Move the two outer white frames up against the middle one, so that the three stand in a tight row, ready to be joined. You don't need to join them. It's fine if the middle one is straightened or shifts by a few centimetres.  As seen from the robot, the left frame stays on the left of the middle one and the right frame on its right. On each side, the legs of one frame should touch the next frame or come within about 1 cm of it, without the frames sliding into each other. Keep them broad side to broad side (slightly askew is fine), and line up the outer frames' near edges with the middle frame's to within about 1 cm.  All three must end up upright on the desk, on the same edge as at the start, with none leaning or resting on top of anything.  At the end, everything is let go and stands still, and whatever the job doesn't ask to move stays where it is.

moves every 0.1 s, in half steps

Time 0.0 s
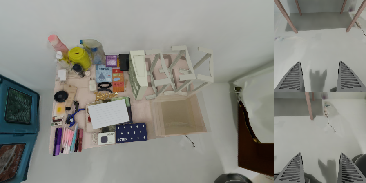C570 R635728140498586551600499505118e629623022 L512724136497585552600500506119e512623015 E500530

R493472512504502500500 L507474512504500500500 B500500501 E501497
R488444525510504499500 L514446525510500501500
R480416539514506499490 L526418538514500501490
R475402543514508499490 L529404542514500501490
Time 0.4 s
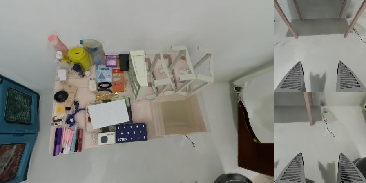C570 R633715146501582557600498502111e626623020 L516712142496581558600500506111e514623014 E500530

R473394548516508499489 L529396546516500501490
R473394548518508501495 L527396548518498501500
R475394551518508501491 L529398550518498501492
R475396551516510499494 L529400552516498501495
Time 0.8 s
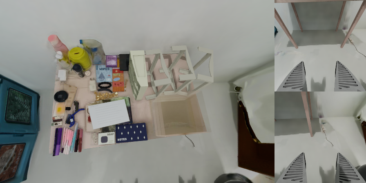C570 R628695156504575566600498496099e619621020 L522692151496574567600500507099e518624015 E500530

R472394556516510499491 L527398556516500501491
R472390560518508499494 L526394560518500501494
R476392563518508499491e480496527 L526396562518498501492
R476394563518508499494e484498533 L526398562518498501495
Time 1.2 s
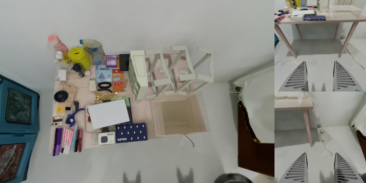C570 R623674167509567574599498490088e613620024 L527673163495566575600499507088e522624020 E500530

R474392566518508499491 L526398564518498501492
R472392568518508501494 L524398566518498501495
R474394570518508501491 L526398570518500501491
R475396573518508499494 L526398572518500501494e504498558
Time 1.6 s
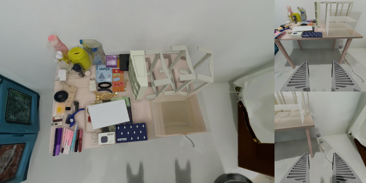C570 R618655179514558580599499484076e608618032 L533654175494556583600499507076e525624029 E500530

R473398574518510499491e487492555 L523400574518498501492
R473398576520510499494e492494560 L529404574518500501495
R477398581518506499491 L529404578516500501491
R475402583514504499494 L525404582514500501495
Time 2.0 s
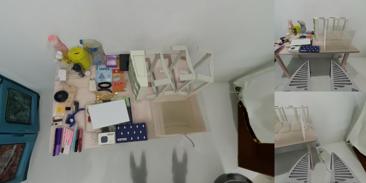C570 R613636194519548586598500479064e605615044 L538636190494547588600499507064e527622042 E500530

R471402584508502501491 L525408584508500501492
R471404586504502500494e485462605 L525410586504500500495
R474406591502502500491e493454612 L524410590502498500491e505452617
R478408593502500498494 L518412591502498500495e501442614
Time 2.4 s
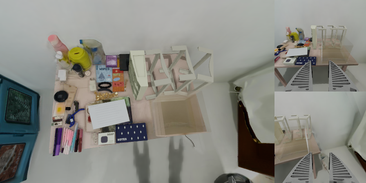C570 R607620210520547586597501477053e601608062 L543620206493545589600499508053e530615061 E500530

R478412597502500500491 L518416597502500502492
R472416598502500500494 L522420600502500500495
R478440567502500500493e504450570 L520444565500500498493
R488462533e514478539 L512466533
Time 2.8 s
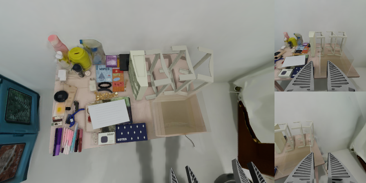C570 R603608225519547586597501478043e600597078 L546609221493545589600499508043e531605077 E500530

R505482516 L507486514e479486519
R501488514 L505492512e473490514
R497490512 L493490514
R499490510 L499490512
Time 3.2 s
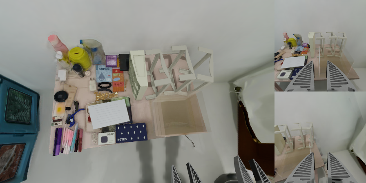C570 R603606227520546587597501478042e601595080 L546607223493545589600499509042e528602080 E500530

R499492510 L503492508
R499494510e513498513 L505492508
R499494508e515500513 L505494508e481494509
R505492508 L504494506e477492509
